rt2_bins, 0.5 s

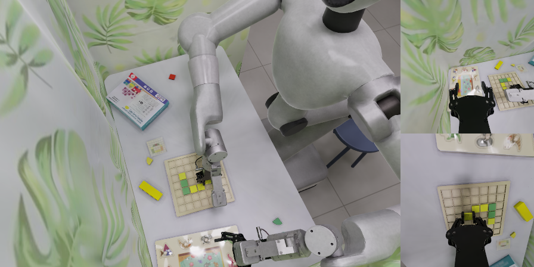R 373 134 37, 9 15 -98, 99 -11 8, 24. L 428 378 242, 78 -14 -60, -17 -99 1, 71. Camera 482 351 985, -14 -39 -91, -94 34 0

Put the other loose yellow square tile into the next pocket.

0 128 138 126 129 124 132 209 128 128 128 128 128 128 0
